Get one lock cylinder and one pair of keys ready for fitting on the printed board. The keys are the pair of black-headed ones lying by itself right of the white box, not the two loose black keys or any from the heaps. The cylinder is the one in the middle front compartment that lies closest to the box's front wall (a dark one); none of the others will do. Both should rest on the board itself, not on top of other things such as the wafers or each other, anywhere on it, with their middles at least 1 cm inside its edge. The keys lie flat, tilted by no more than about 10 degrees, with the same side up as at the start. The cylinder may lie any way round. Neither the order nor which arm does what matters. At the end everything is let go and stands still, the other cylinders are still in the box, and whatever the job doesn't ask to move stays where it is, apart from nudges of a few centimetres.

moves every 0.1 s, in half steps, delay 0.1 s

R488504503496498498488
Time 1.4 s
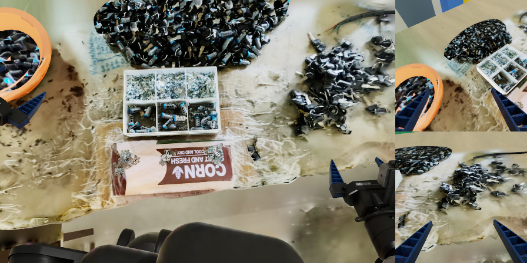C578 R593708278494560579600502506101e573691168 L412678315542561567584501446101e384667214

R476508504492498499487
R470506506492496499492e532488502
R470506506490496499500e542482499
R470510502488494497500
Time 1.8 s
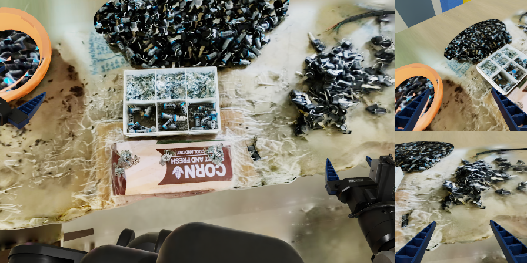C578 R589709278494565576600502506089e576690169 L412678315542561567584501446101e384667214

R468506504490494497500
R470506506492496497487e537484510
R470506508494496498487e543478507
R470510504492494497493
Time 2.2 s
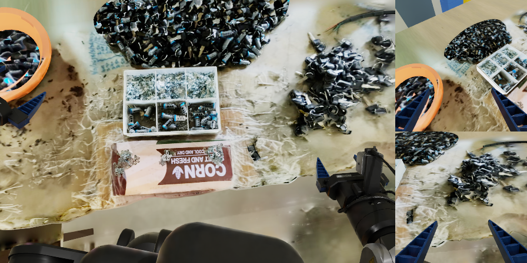C578 R584710279493569572600501508084e582688171 L412678315542561567584501446101e384667214

R470508504492496497500
R468504506492496499500e539482522
R468506506492496499500e549474521
R472508504492494497500
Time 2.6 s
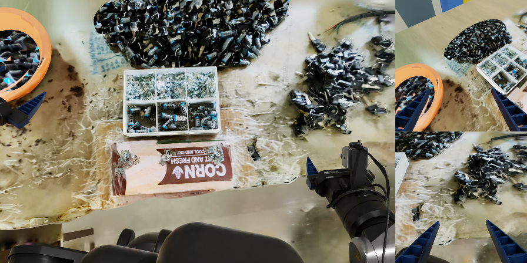C578 R577712280492574566599501510077e589686175 L412678315542561567584501446101e384667214

R478504503496496498500
R480504505496498498487e535478520
R476508504492498499487e546472529
R472508504492494497492
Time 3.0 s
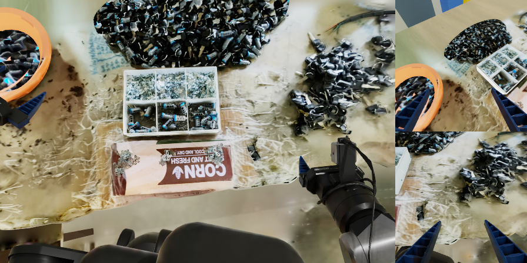C578 R572714281492577563599501512069e596683180 L412678315542561567584501446101e384667214

R472508506492496497500
R472508508492496499500e529482544
R470506508494496498500e535474546
R474508504492496497500
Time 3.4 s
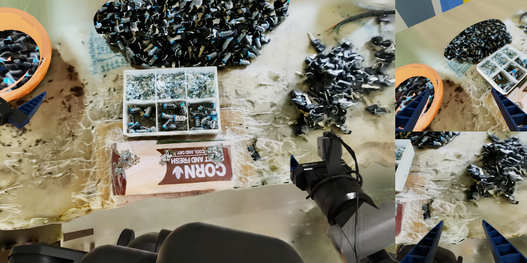C578 R567716282492581558599500514064e601680189 L412678315542561567584501446101e384667214

R480506503494496498500
R480504507496498498487e522478537
R476510504494498498487e525474545
R476510506492494497493
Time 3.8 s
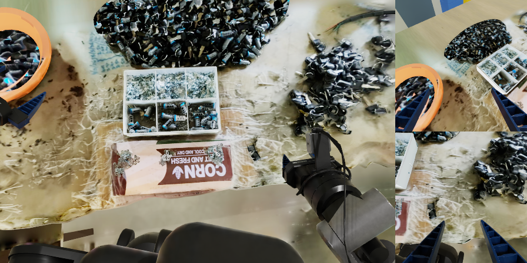C578 R563717282491584554599501515059e604678195 L412678315542561567584501446101e384667214

R474510506492496499500
R470508508492498499500e505486554
R470508508492498499500e516470559
R474508508492496497500
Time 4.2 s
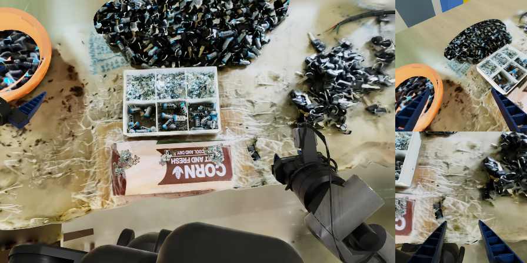C578 R556719283492587548599500517052e605676206 L412678315542561567584501446101e384667214

R482504505496496498500
R482506503496496498486e506478538
R476512504492498499486e505472548
R476510506492496497492
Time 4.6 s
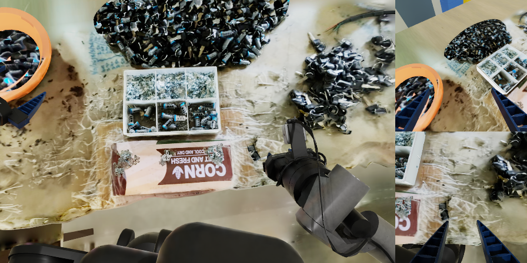C578 R552721284491589544598500519043e607671215 L412678315542561567584501446101e384667214

R476508508492496497500
R474510506492498499500e495478546
R478508505494498498500
R482506505496496498500
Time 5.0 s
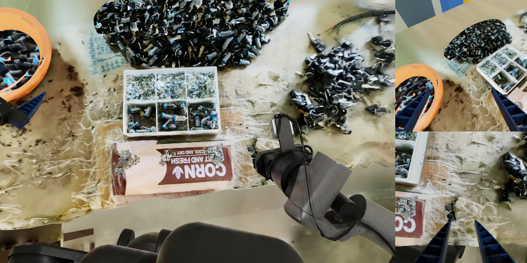C578 R548723285492592539598500520039e606668224 L412678315542561567584501446101e384667214

R482506503494498500500
R484506501e496478530
R490504503e502474524
R496506502496498496500
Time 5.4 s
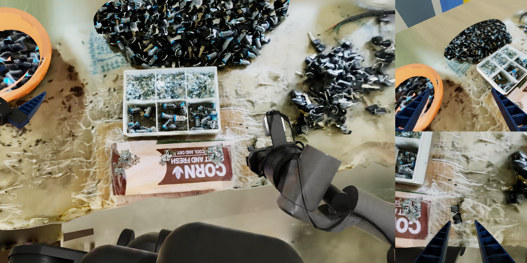C578 R544724286492593536598500522039e604666229 L412678315542561567584501446101e384667214

R494508502494498496500
R490506503494498498500
R490506501e497480520
R490506501496498500500e499474522
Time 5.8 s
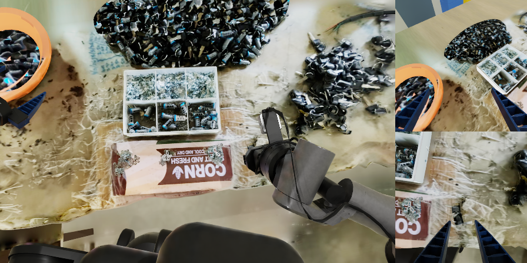C578 R542726286493594533597500523039e603664233 L412678315542561567584501446101e384667214

R496506502496496498500
R496506504496498498500
R492508503494500498500
R492506501e493482520
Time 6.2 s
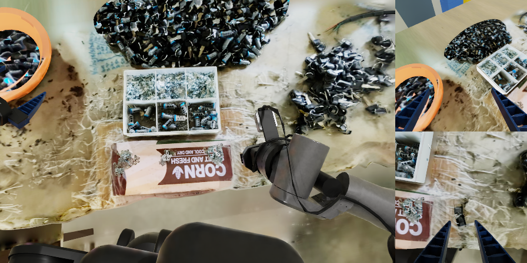C578 R541727287493595531597500524039e603661236 L412678315542561567584501446101e384667214

R492506501496498500500e497478520
R496506502496498498500
R494506502496498498500
R490506501496498498500
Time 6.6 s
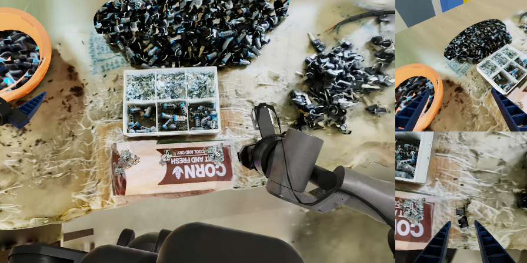C578 R540728287493596527597500525039e601659239 L412678315542561567584501446101e384667214

R494504500e495482516
R496502500e501482510
R504500502
hold
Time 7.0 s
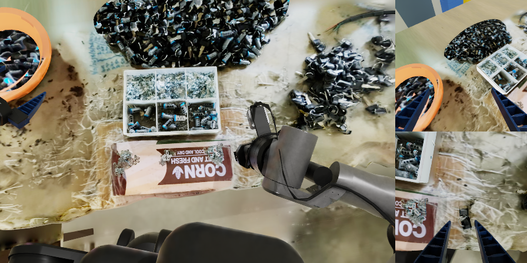C578 R538729287493596526597500525039e600657242 L412678315542561567584501446101e384667214

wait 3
R502512500
R504524500
R502530502
R498530504
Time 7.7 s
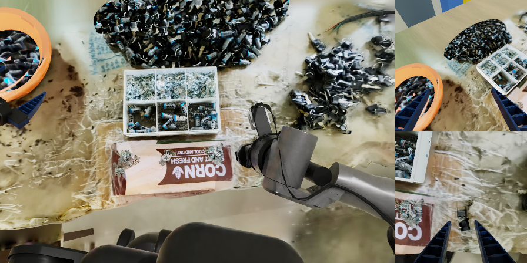C578 R539731287494596526597500525039e600658241 L412678315542561567584501446101e384667214

R496530504
R496520502
R496516502
R496516504
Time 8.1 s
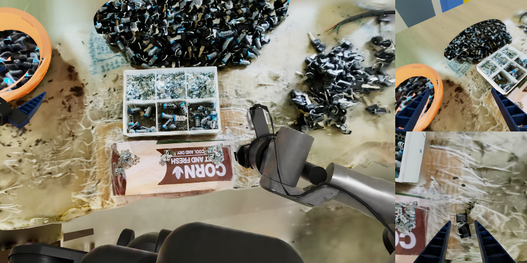C578 R539736288494596526597500525039e599661241 L412678315542561567584501446101e384667214

R498516502
R498512502
R498508502
R496506500
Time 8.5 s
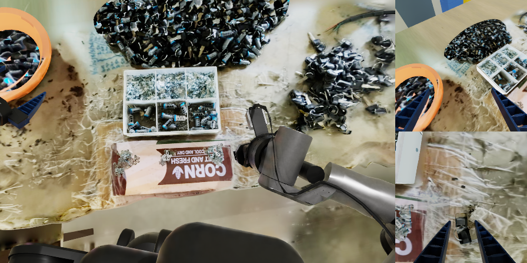C578 R539739289494596526597500525039e599662241 L412678315542561567584501446101e384667214

R496502500498498500462
R498500500498498500462
R498500500500500502477
R498500500500500502482
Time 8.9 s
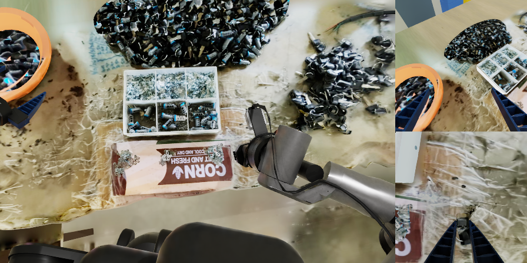C578 R539739289494597525597500526019e598662241 L412678315542561567584501446101e384667214

R500500500500500500482
R500500500500500500482
R498488500
R498476500
R500468502
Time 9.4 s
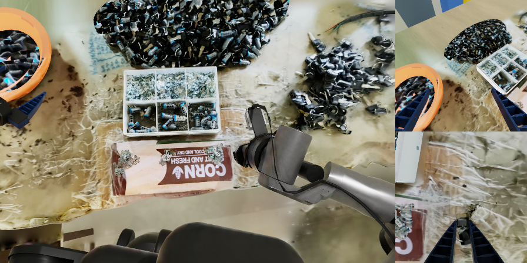C578 R539738289493597525597500526019e599661241 L412678315542561567584501446101e384667214

R500470504
R500470502
R500468502
R500468502
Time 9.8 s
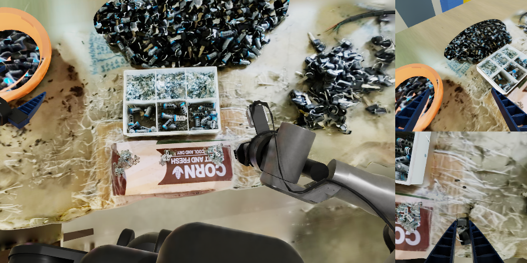C578 R539732289493597524597500526019e599658242 L412678315542561567584501446101e384667214

R500468502e505468510
R500470502e507466512
R502470504
R500476500
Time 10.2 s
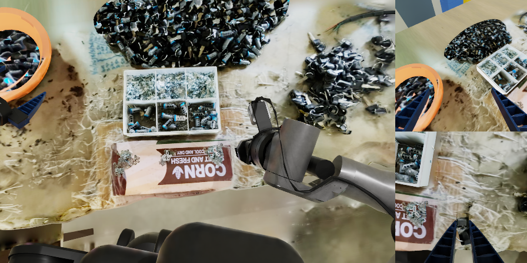C578 R539726289493597525597500526019e600654243 L412678315542561567584501446101e384667214

R500486500
R500496500
hold
hold
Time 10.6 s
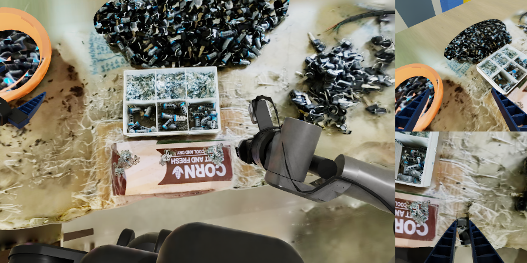C578 R539724289493597525597500526019e600652244 L412678315542561567584501446101e384667214

R478502499500492502490e489502511
R419508491500470504490e460506537
R354516477498444504490e422506565
R321518457500428502490e393502579
R328520443502424498490e384494573
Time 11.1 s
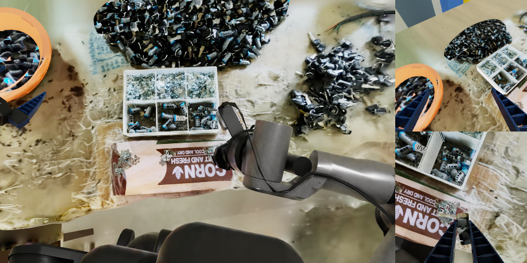C578 R523726287486596522589502545019e593653251 L412678315542561567584501446101e384667214

R362520441502432496490e393488557
R417514459502456496490e428488533
R471506484502484498490e471494512
R496502496
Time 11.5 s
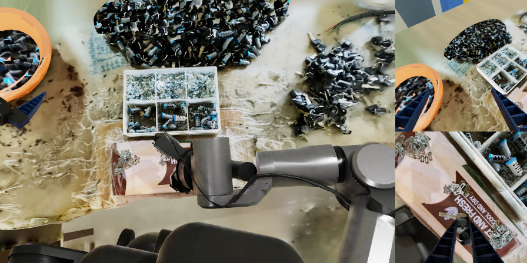C578 R495729276479597515560500580019e573652262 L412678315542561567584501446101e384667214

hold
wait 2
R500512502
R500520500
R500516498
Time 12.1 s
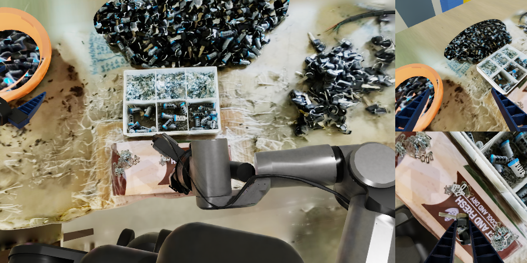C578 R495731276479596516559500580019e572652262 L412678315542561567584501446101e384667214

R500514498e494490504
R500514500e494488506
R502512502
R502508502
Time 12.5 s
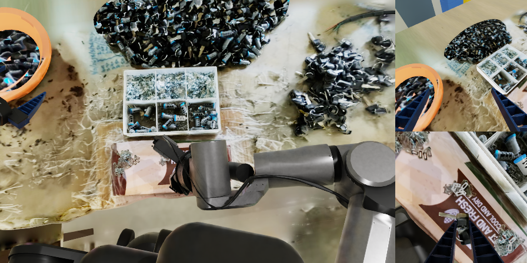C578 R495734276479597515559500581019e572651263 L412678315542561567584501446101e384667214

R500504500500500500516
R500502500500500500516
R500502500500500500513
hold
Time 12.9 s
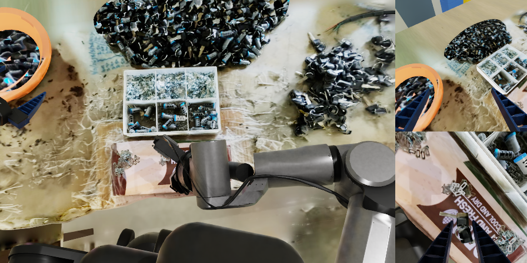C578 R495734276479597516559500581032e572651263 L412678315542561567584501446101e384667214

hold
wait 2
R500490500
R500478500
R498468500
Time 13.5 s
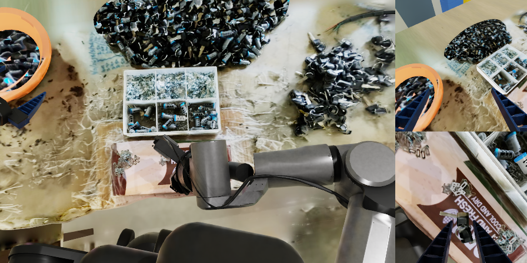C578 R495733276479597515559500581034e572651263 L412678315542561567584501446101e384667214

R500466502
R500468502e499466508
R500476502e499468508
R502486502
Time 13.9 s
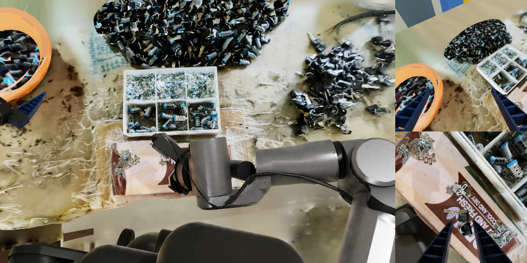C578 R494727276479596515559500581034e572647264 L412678315542561567584501446101e384667214

R502496500
hold
hold
R510498501e508496497
R532494506e530490492
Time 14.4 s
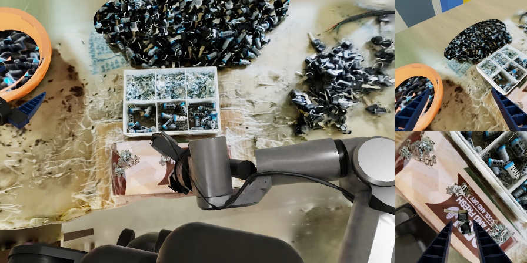C578 R495726276479596516559500581034e573644264 L412678315542561567584501446101e384667214

R561488512e555482480
R587482513498500498500e578476469
R605478509e593470454
R615474507e600464440
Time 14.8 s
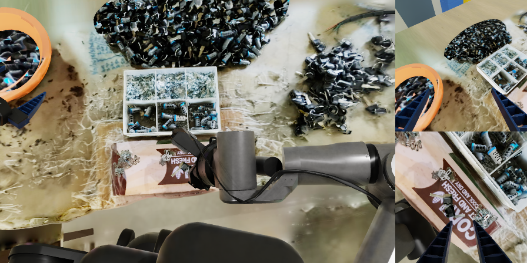C578 R508724278479597515558500581034e584641259 L412678315542561567584501446101e384667214

R616470499e600460428
R610468491e589458420
R599470484e577460419
R583474483e559464424
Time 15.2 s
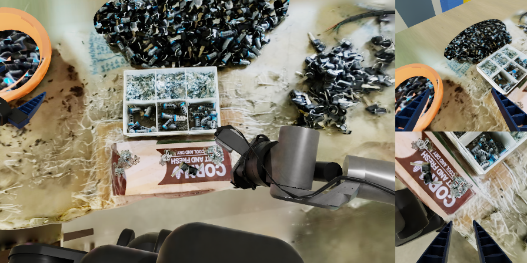C578 R531718277480597514558500581034e602633246 L412678315542561567584501446101e384667214

R561478482502502502500e542472437
R535486490e526482460
R514494493e509494485
hold
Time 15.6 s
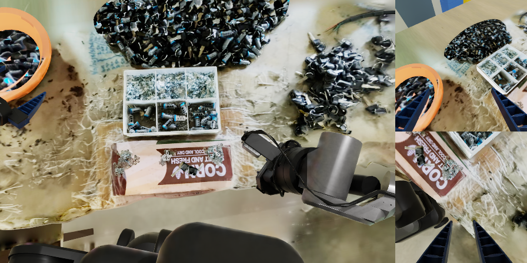C578 R542715274479597515559500581034e610628235 L412678315542561567584501446101e384667214

hold
hold
hold
L510506499498500502486
L520512497494502504486
